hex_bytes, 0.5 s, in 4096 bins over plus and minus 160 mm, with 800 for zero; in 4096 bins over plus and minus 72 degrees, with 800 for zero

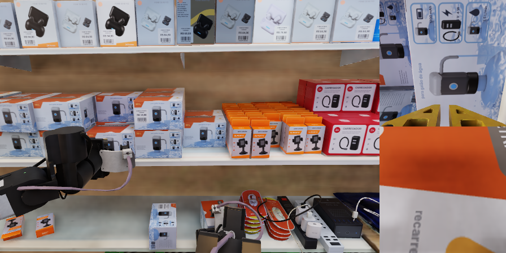R 89 545 662, -11 49 87, 99 -1 13, 94. L -232 226 615, 3 0 100, -1 100 0, 5. Camera 577, 0 26 96, 100 0 0

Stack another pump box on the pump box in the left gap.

8008037F98047FA80D0007FD7F97FB800800800F31
